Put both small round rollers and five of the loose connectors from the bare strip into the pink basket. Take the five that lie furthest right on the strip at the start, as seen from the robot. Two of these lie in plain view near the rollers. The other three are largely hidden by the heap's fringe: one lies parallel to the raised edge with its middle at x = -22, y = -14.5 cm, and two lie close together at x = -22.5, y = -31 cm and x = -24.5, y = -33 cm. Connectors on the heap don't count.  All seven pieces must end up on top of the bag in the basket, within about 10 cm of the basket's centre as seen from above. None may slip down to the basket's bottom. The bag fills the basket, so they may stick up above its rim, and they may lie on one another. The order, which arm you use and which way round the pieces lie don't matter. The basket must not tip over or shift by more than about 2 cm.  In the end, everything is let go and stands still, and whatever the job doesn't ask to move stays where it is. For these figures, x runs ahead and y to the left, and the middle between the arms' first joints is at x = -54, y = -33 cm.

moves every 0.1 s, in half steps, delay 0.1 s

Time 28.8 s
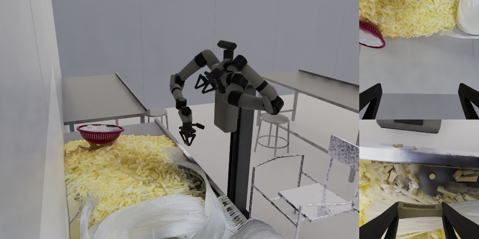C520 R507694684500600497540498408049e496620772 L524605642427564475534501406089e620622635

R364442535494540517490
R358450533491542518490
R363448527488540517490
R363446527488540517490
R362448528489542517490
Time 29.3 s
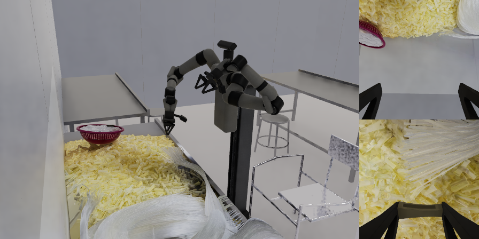C520 R478684691487599494510495401049e495611782 L524605642427564475534501406089e620622635

R359450532490542516490
R361448530490542516490
R359446530489542517490
R363446527488540517490e495502496
R363446527488540517490e492508486
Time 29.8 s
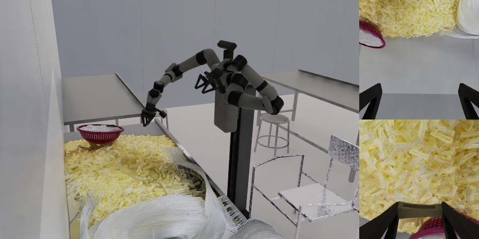C520 R444674700473596494475487404049e495607784 L524605642427564475534501406089e620622635

R369452527490540516490
R377468523491538514490
R377470517491536514490
R390482498492522510490
R406498483494508506490
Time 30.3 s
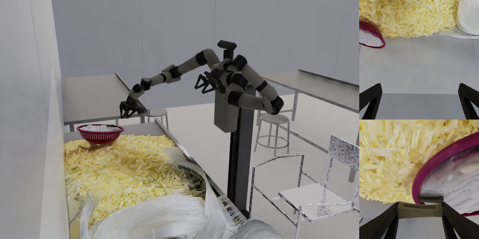C520 R408667708460592500445476420049e492609773 L524605642427564475534501406089e620622635

R422510469
R428514465
R460516469498498499490
R493518468499496496490
R506518472499496497490
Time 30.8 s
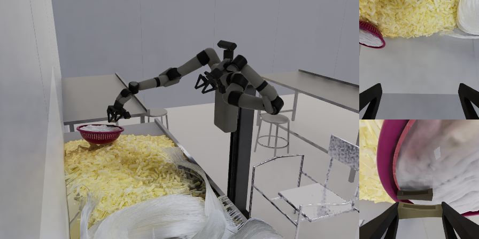C520 R394674707460591500444476421049e490609754 L524605642427564475534501406089e620622635

R512522485499498496490e503512492
R505512498
hold
R500494500
R499490497
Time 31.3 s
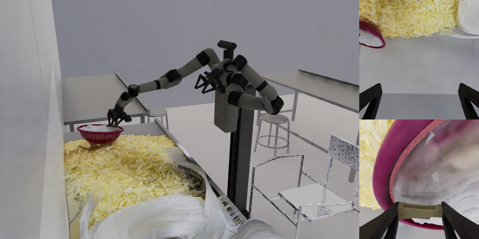C520 R396678704461592499445476420049e491611750 L524605642427564475534501406089e620622635

R498490499
R498492499
R499494497
R498494499
R498496499
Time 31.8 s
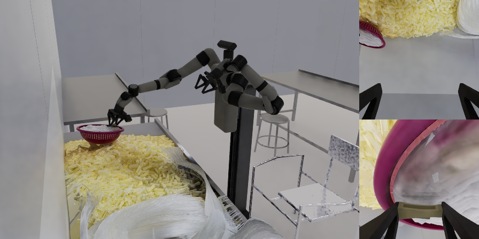C520 R396678704462592499445477420049e491611750 L524605642427564475534501406089e620622635

R499496497
hold
hold
hold
hold
R499500502500500500518
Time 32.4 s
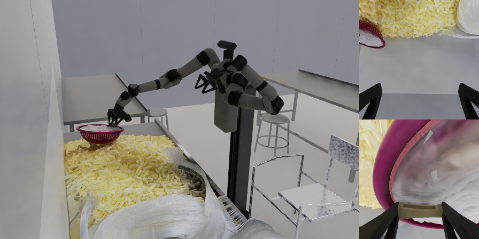C520 R396677704462592499445476420049e491610750 L524605642427564475534501406089e620622635

R499500502500500500518
R500500500500500500514
hold
hold
hold
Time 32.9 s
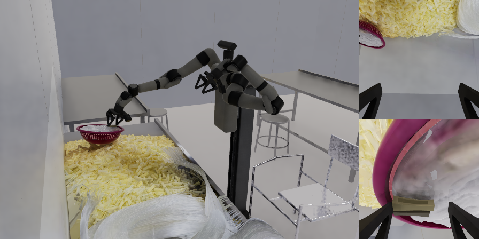C520 R396677704462592499445476420066e491610750 L524605642427564475534501406089e620622635

hold
R494488498499500504500
R491474497
R485462495498500506500
R484460496495502507500
R492478497
R497494503
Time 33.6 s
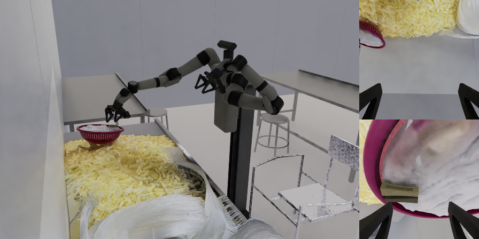C520 R394670702459591496447473420066e490608750 L524605642427564475534501406089e620622635

R495502507
R497502503
hold
hold
hold
